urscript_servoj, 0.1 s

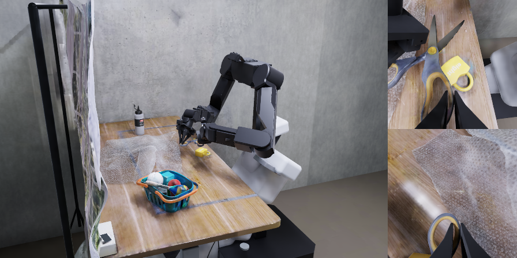R joints -19 14 43 -105 -22 -7 70, 403 -4 97, 47 40 -79, 65 -76 0, 9. L joints 28 -37 -51 103 48 -47 -49, 295 50 104, -7 -70 -71, -100 9 1, 8. Camera 947 1686 824, -32 -88 -34, -94 34 0
servoj([-0.3368, 0.2503, 0.7531, -1.8301, -0.3896, -0.1199, 1.2293]) # right
rq_move(231) # right
servoj([0.4918, -0.6516, -0.8919, 1.7939, 0.8320, -0.8267, -0.8524]) # left
rq_move(233) # left

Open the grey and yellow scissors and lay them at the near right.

servoj([-0.3387, 0.2535, 0.7544, -1.8345, -0.3922, -0.1188, 1.2212]) # right
rq_move(255) # right
servoj([0.4917, -0.6521, -0.8897, 1.7889, 0.8298, -0.8303, -0.8462]) # left
rq_move(200) # left
